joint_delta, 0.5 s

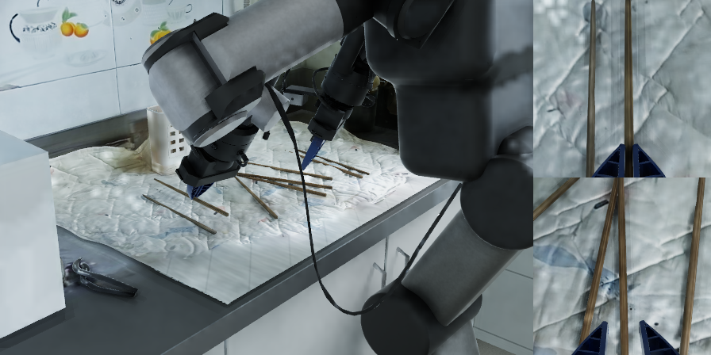R joints -53 -42 70 -127 -31 85 -20, 311 -43 60, 39 16 -91, 37 -93 0, 21. L joints -32 65 -58 -125 18 65 20, 385 205 47, 56 -7 -82, -12 -99 0, 5. Camera -484 978 547, 62 -69 -37, -75 -67 0

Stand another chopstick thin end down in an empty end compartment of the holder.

R499500500501500501500501 L502503504502500502496495
